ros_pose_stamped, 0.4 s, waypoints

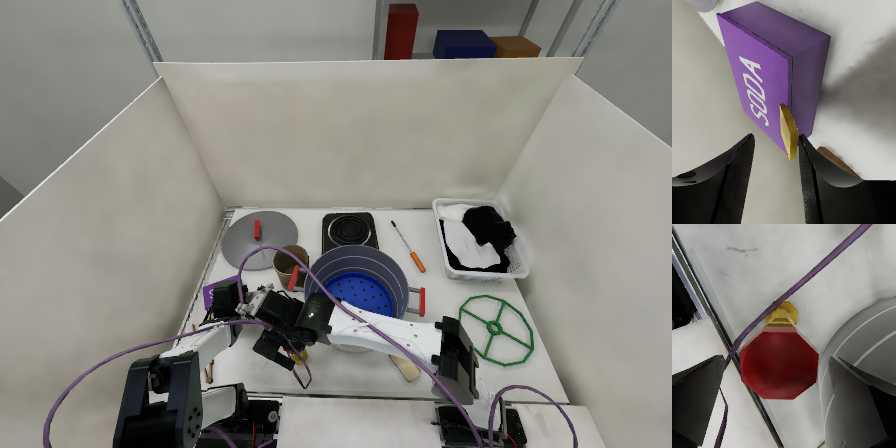R 147 171 155, 16 45 -88, 94 -35 0, 86. L 295 423 64, 66 32 -68, -62 -28 -74, 34. Camera -75 35 873, 65 4 -76, 3 -100 -2
right_pose: {position: {x: 0.1469, y: 0.1712, z: 0.1549}, orientation: {x: -0.795, y: -0.554, z: -0.202, w: 0.144}}
right_gripper: {position: 0.0856}
left_pose: {position: {x: 0.2947, y: 0.4230, z: 0.0638}, orientation: {x: -0.772, y: 0.493, z: -0.211, w: 0.342}}
left_gripper: {position: 0.0343}

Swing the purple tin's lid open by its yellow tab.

right_pose: {position: {x: 0.1481, y: 0.1719, z: 0.1568}, orientation: {x: -0.796, y: -0.549, z: -0.209, w: 0.145}}
left_pose: {position: {x: 0.2948, y: 0.4231, z: 0.0637}, orientation: {x: -0.772, y: 0.493, z: -0.212, w: 0.341}}
left_gripper: {position: 0.0338}
